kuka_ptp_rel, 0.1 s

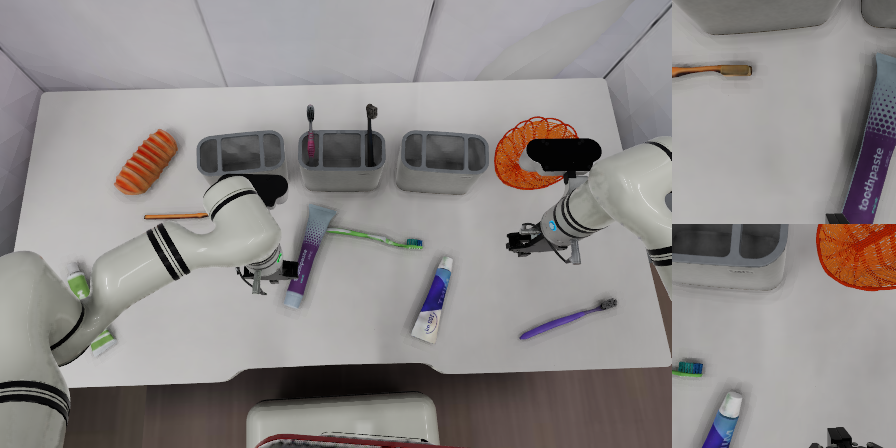R joints 36 92 -98 -77 -131 -100 203, 342 -297 112, 1 1 -100, 0 -100 -1, 0. L joints -55 -102 131 74 121 83 -236, 312 119 64, -2 0 -100, -2 -100 0, 0. Camera 151 21 877, 30 -1 -95, -2 -100 1

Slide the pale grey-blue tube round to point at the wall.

L: PTP_REL {A1 0.39, A2 -0.06, A3 0.25, A4 0.11, A5 0.37, A6 -0.37, A7 -0.01}
